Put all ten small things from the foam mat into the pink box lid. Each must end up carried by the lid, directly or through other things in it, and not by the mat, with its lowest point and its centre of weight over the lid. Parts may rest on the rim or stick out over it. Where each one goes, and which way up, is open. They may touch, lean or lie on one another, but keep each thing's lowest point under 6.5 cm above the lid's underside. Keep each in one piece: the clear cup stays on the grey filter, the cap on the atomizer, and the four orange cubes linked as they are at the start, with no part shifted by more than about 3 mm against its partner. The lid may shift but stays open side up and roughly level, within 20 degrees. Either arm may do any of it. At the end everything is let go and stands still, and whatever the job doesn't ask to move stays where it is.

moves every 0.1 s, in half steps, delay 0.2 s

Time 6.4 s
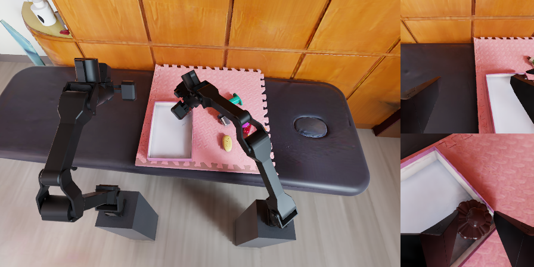C560 R488715409462581544566490575042 L431659385504563578600500495085

R622494539494520499500
R631524541489522499500
R624532538491520500500
R601530531493516501500
R583530526493514501500
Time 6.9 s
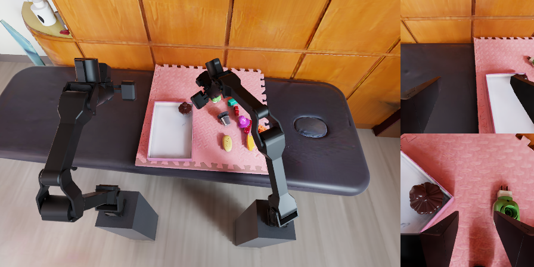C560 R514711417469584544576494565042 L431659385504563578600500495085

R555524521493510501500
R538528514493506501500
R517514506
R504504502
hold
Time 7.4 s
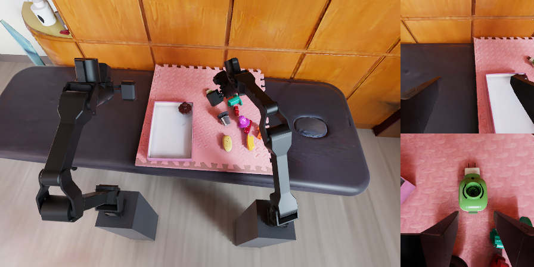C560 R530717423472586542582498557042 L431659385504563578600500495085

hold
hold
hold
R498506504500500500528
R493514505500500500528
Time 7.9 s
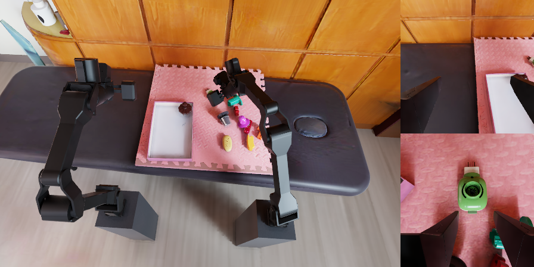C560 R530718423472586542582499557042 L431659385504563578600500495085

R490520511502500501516
R488526514
R487534518
R486538520
R487538518
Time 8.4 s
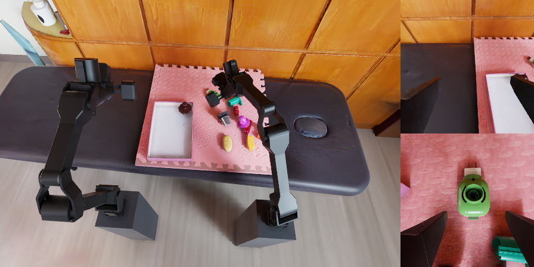C560 R528722425472586542582498558070 L431659385504563578600500495085

R487536518
R490526515
R495520511
R497510505
R498504504
